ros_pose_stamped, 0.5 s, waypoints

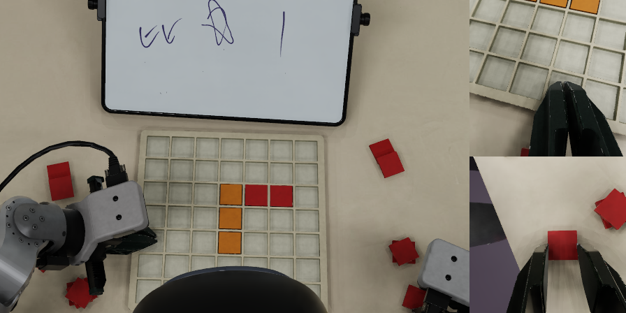R 178 -225 12, 23 52 -82, 91 -42 -1, 24. L 260 79 14, 13 -70 -70, -98 -18 -1, 2. Camera -4 7 864, 39 -3 -92, -4 -100 2
right_pose: {position: {x: 0.1784, y: -0.2245, z: 0.0117}, orientation: {x: -0.805, y: -0.513, z: -0.249, w: 0.164}}
right_gripper: {position: 0.0244}
left_pose: {position: {x: 0.2597, y: 0.0785, z: 0.0143}, orientation: {x: 0.708, y: -0.591, z: 0.298, w: 0.245}}
left_gripper: {position: 0.0024}

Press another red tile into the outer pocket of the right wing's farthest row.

right_pose: {position: {x: 0.2195, y: -0.1898, z: 0.0340}, orientation: {x: -0.789, y: -0.552, z: -0.208, w: 0.173}}
right_gripper: {position: 0.0134}
left_pose: {position: {x: 0.2566, y: 0.0786, z: 0.0114}, orientation: {x: 0.713, y: -0.589, z: 0.291, w: 0.248}}
left_gripper: {position: 0.0023}
